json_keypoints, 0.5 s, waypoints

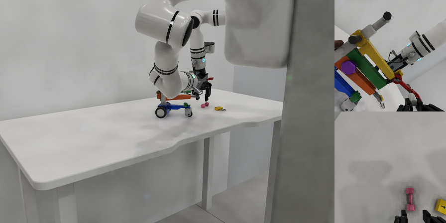R 388 -175 50, 8 -26 -96, -96 -29 0, 35. L 263 -40 145, 39 -91 -16, -47 -34 82, 13. Camera -465 763 318, 73 -63 -26, -65 -76 0
{"right": {"points": [379.0, -144.5, 165.9, 414.5, -167.4, 50.3, 362.1, -183.4, 50.3]}, "left": {"points": [216.4, 69.0, 163.7, 255.5, -45.5, 158.1, 270.7, -34.3, 131.6]}}

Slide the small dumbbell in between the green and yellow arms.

{"right": {"points": [380.6, -153.1, 130.1, 415.5, -175.7, 14.4, 364.0, -191.4, 14.5]}, "left": {"points": [216.2, 68.9, 163.9, 258.3, -43.4, 153.0, 267.7, -36.5, 136.7]}}
